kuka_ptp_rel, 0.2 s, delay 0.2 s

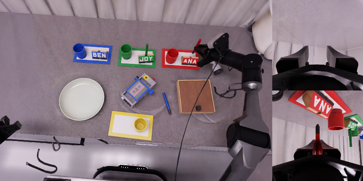R joints -13 136 -124 60 60 -81, 603 -274 125, 62 60 -50, -71 71 -2, 10. L joints 28 50 -45 0 41 0, 231 422 190, 67 36 -65, -47 88 -1, 35. Camera 152 -26 762, 35 1 -94, 5 -100 1

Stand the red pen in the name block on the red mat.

R: PTP_REL {A1 -0.03, A2 0.41, A3 -0.05, A4 -0.12, A5 0.33, A6 0.24}
R: GRIP(0.0)
L: PTP_REL {A1 -0.37, A2 -0.11, A3 0.12, A4 0.38, A5 0.04, A6 -0.51}
L: GRIP(36.2)
